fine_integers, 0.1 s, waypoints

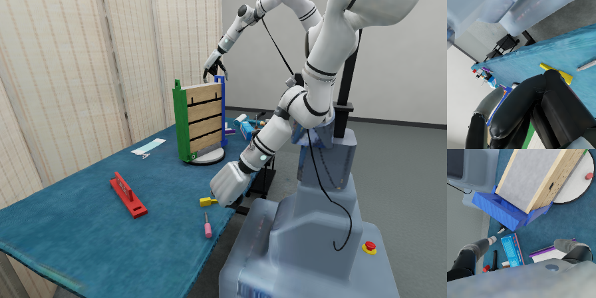R 462 -172 337, -33 4 -94, 93 19 -32, 87, tips -5 74 142, -12 148 152, -15 87 76, -34 79 72, -51 80 66. L 188 372 113, 20 -78 -60, 68 55 -49, 49, tips 4 86 131, 20 129 151, 21 87 84, 37 78 73, 54 80 67. Camera 1 906 486, 34 -85 -40, -93 -37 -1
46216,-17163,33665,-18228,-21842,2598,8673,-489,7371,14164,-1244,14798,15242,-1541,8678,7637,-3421,7867,7248,-5137,8019,6619,18811,37155,11281,7924,23073,-10208,4855,372,8582,13128,2018,12949,15104,2124,8669,8372,3704,7765,7259,5435,8028,6733

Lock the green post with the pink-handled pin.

46110,-17579,33233,-18245,-21184,1273,8597,-489,7407,14145,-1255,14712,15253,-1540,8679,7636,-3421,7867,7247,-5137,8019,6619,19314,38886,10951,8684,23330,-9223,4266,372,8582,13128,2028,12845,15090,2123,8669,8372,3700,7768,7250,5433,8028,6729
